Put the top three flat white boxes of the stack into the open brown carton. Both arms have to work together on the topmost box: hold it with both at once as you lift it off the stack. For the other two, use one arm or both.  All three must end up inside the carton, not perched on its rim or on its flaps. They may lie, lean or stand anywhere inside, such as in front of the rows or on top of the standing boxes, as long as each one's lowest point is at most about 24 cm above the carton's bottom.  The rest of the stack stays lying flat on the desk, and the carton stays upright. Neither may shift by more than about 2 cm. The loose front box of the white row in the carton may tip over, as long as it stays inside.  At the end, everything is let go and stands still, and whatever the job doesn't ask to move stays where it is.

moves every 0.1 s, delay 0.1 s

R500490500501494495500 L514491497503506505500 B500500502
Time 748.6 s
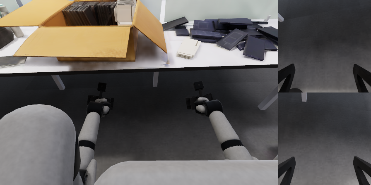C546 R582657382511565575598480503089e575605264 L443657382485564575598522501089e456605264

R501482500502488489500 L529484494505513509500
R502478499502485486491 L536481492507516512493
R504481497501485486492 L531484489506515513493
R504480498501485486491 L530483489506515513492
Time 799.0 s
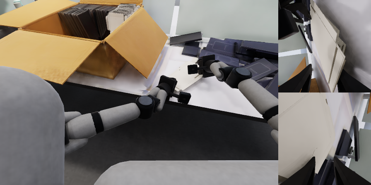C545 R582610408480554582486416552028e605578280 L544610376556531577482595475036e448577290

R492489498 L496499496501500499495
R493474497 L497500497501500499495
R502469488 L498500497500500500490
R515467483503500499500 L499500497500500500490
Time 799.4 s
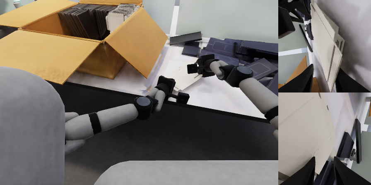C545 R580607405477557579486418555028e608577277 L543609375556530577482595476029e447576290

R524471478503501499500 L499500497500500500491
R517481484 L499500498
R513481483 L499500497500500500490
R515475480 L499500497500500500495
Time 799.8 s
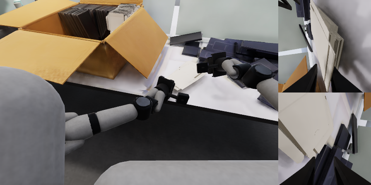C545 R587601396478557579487418555028e615574269 L543609375556530577482595476016e447576290

R519471477 L499500498500500500495
R515478485 L499499498
R503489493 L500499498500500499495
R497492500 L500499498500500499495
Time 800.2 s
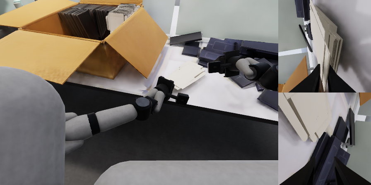C545 R594596390480557580486418555028e620571262 L543609374556530577482595476009e446576289

R496489502 L500500499500500500495
R496486504503499500500 L499502499499500500495
R495487504 L499502499499499500495
R496487504503499500500 L499502500
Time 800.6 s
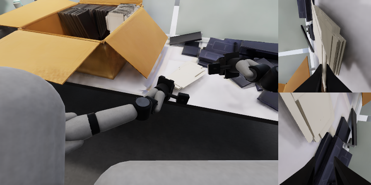C545 R594597389479557579486418555028e620571262 L543608374557529577483596477005e446576289

R497489503 L499491500504500497505
R498492502 L500478499509500493500
R499496501 L498483500507500495500
R500497501 L500484500506500496505
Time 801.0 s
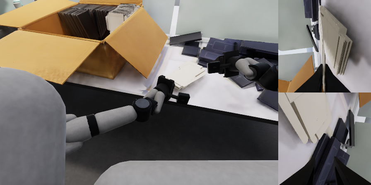C545 R593595389479556580485417554028e620571262 L543605373558522579487597482003e446577288

R500498501 L499479502508500495500
L500476502509500494500
L500483502506500496500
L501485501505500497500
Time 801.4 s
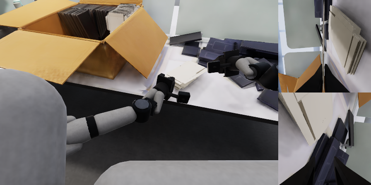C545 R593594390479556580485417554028e620571262 L543600373558512580493599490002e445578287

L501484501505500496500
L500484502506500496500e502509495
L500485503505500497500e502510494
L502488500504501497500
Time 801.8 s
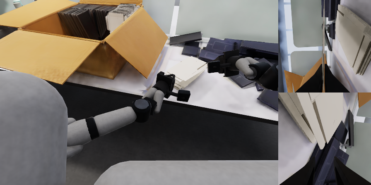C545 R593594390479556580485417554028e620571262 L542596373558505581497600496002e445579286

L503487500504501497500
L501485502505500497500
L501487502504500497500
L502490501503501498500e502505497
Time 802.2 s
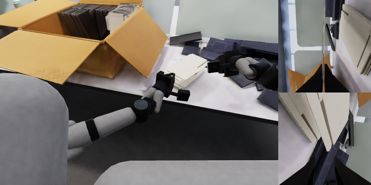C545 R593594390479556580485417554028e620571262 L542595373559502581498600498002e446581285

L503492501e502505498
L503493501
L503493500
L503493501
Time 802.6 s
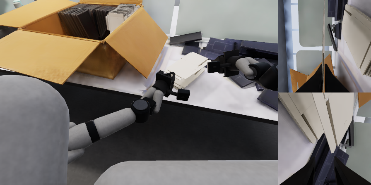C545 R593594390479556580485417554028e620571262 L542594373559500581500600500002e446582284

L502494501
L501495501
L500497501
hold
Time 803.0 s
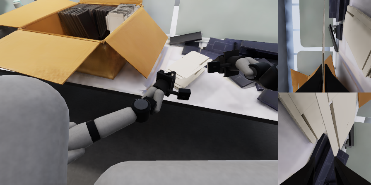C545 R593594390479556580485417554028e620571262 L543593373559499580500600500002e446582285

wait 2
L488479507500497500500
L476459513500494500500
L467447519500492500500
L465451519499491501500
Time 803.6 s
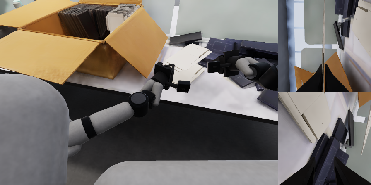C545 R593594390479556580485417554028e620571262 L537578377555498583502600502002e442577285

L466455516499492501500
L466454516499492501500
L458462517499492502500
L453468515499492502500
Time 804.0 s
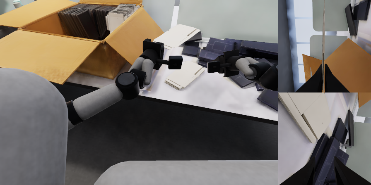C545 R593594390479556580485417554028e620571262 L525562382547498588502600501002e436570286

L454481513498493502500
L460489510498495501500
L464492508498495501500
L475495505498497501500
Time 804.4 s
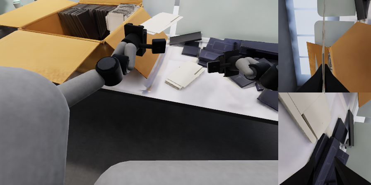C545 R593594390479556580485417554028e620571262 L507551388539499592500600501002e428562283

L475496505498497501500
L470495507497496501500
L463492508498495501500e486476491
L475497505498497501500e490479493
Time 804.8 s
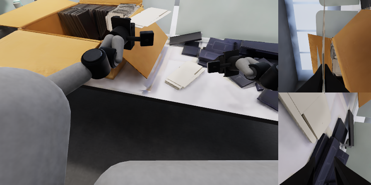C545 R593594390479556580485417554028e620571262 L498548390535500594500600500002e425557281

L473492506500497501500
L468490508499496500500
L459489510499494501500
L471496506499496501500
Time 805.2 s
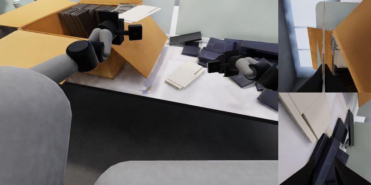C545 R593594390479556580485417554028e620571262 L487544393532502595500600498002e421550278

L471498505497496502500
L466499506495496502500e492475491
L457498509494495503500e492471489
L469497506496496502500
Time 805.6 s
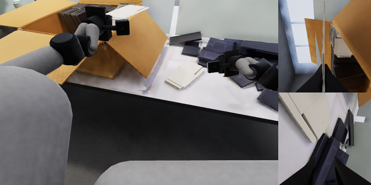C545 R593594390479556580485417554028e620571262 L476543395527507596498600494002e418544275

L471498504495497502500
L466502505493496503500
L455501507492494505500
L468500504494496503500
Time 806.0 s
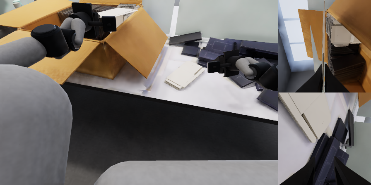C545 R593594390479556580485417554028e620571262 L462543397522516596494599485002e416537271

L469500504494497503500
L465502504492497503500
L455501506491494504500
L469498504495496503500
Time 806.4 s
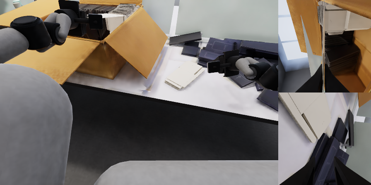C545 R593594390479556580485417554028e620571262 L450544399517526595491597476002e415532269

L473501504492497503500
L470506505487496505500
L475507507483496506500
L492507507482499507500
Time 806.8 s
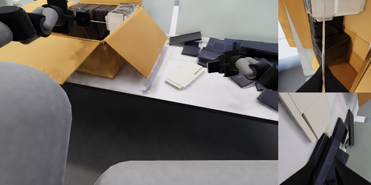C545 R593594390479556580485417554028e620571262 L439547401510543590486590459002e416530271

L504509506482501506500
L503510506482500506500
L504514506481500506500
L506516507480500506500
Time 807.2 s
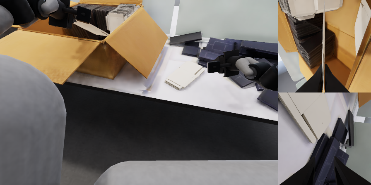C545 R593594390479556580485417554028e620571262 L440551403506565576477575438002e420532278

L509517509481500506500
L511516510482500506500
L510511506489500504500
L508509505491500503500
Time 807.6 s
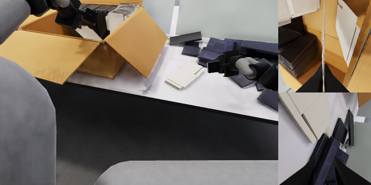C545 R593594390479556580485417554028e620571262 L442557406500580560473558423002e426533287

L504511504490500504500
L505511505489500503500
L507509504491501502500
L504507503495500502500
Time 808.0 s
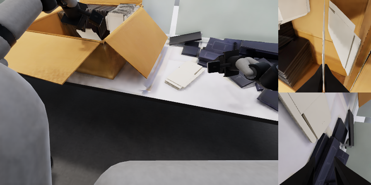C545 R593594390479556580485417554028e620571262 L444562408497588548470545416002e432533294

L501506501
L500509500
L499510501498499500500
L499511501
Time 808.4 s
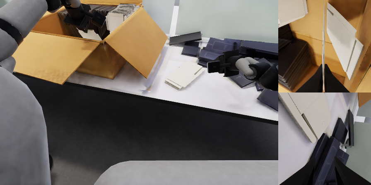C545 R593594390479556580485417554028e620571262 L445563409496588547469544416002e434533296

L499508500
L499505499
L499505499
L499505499
L499505499
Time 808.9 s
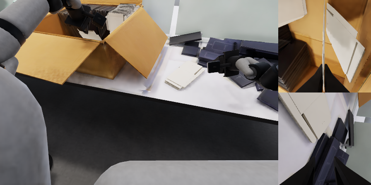C545 R593594390479556580485417554028e620571262 L446564409496588546469543415002e434534296

L498504499
L498502499
hold
hold
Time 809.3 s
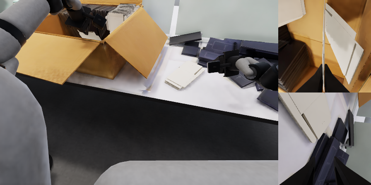C545 R593594390479556580485417554028e620571262 L445565409496589546469543415002e434534296

hold
L500500500500500500514
L500500500500500500514
L500498499500500500510
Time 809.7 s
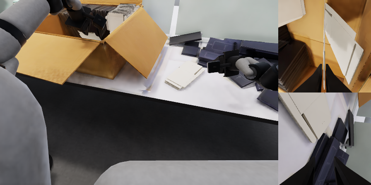C545 R593594390479556580485417554028e620571262 L445565409496589546469542415014e434534296

L500496498
L502482492
L503469485502500499500
L502464484504500498500
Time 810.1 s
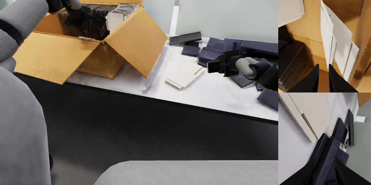C545 R593594390479556580485417554028e620571262 L446562406497589546469543415014e432532293

L504467486510501495518
L508473487515501491518
L518484486515503491515
L523492485512504493506
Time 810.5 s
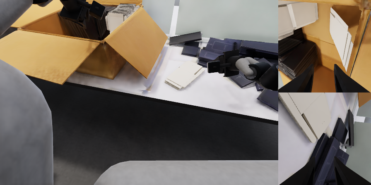C545 R593594390479556580485417554028e620571262 L451551400506580559471558424033e425530285

L521495490509503495500
L523495492507503496500
L527495492507503496500
L537496490508505496500
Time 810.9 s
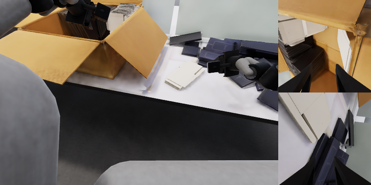C545 R593594390479556580485417554028e620571262 L460550397513574566472567431035e421530280

L527497493506504497500
L524502493505503497500
L529505491506503497500
L538506488507505497500
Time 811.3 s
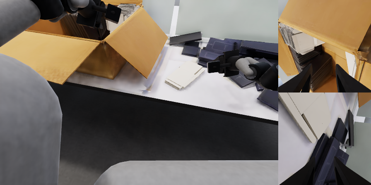C545 R593594390479556580485417554028e620571262 L473549393521566572472575440035e420531279

L525503492505503498500
R497502510 L521507494504501498500
R494504520 L526511493504501498500
R492504526500499500500 L536517489504503498500
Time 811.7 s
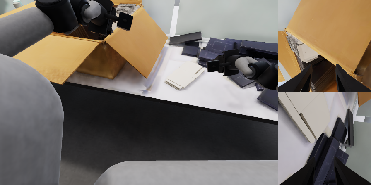C545 R593596393479556580486417554028e619571265 L483553390524561575472579445035e420534279

R493499519 L526510493504502498500
R493497519 L525509493504502498500e504504505
R492502521500498500500 L528511492505502498500e505505506
R490506525 L536514489505503498500
